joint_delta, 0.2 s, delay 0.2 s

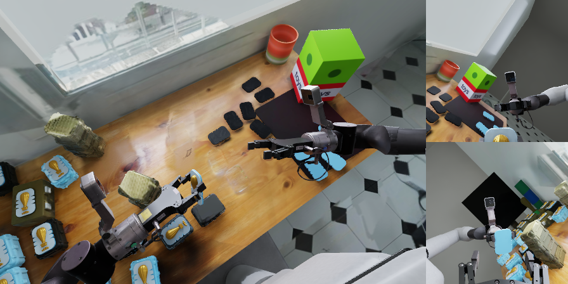R joints 79 80 -122 -110 114 -9 62, 321 -132 262, 25 94 23, 69 -1 -72, 69. L joints -61 76 93 -119 -99 -2 -37, 327 46 252, 21 -98 0, -78 -16 60, 49. Camera 181 80 772, 37 -21 -90, -48 -88 1

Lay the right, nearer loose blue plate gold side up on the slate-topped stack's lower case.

R501524497528493520539501 L451509493471610616559479
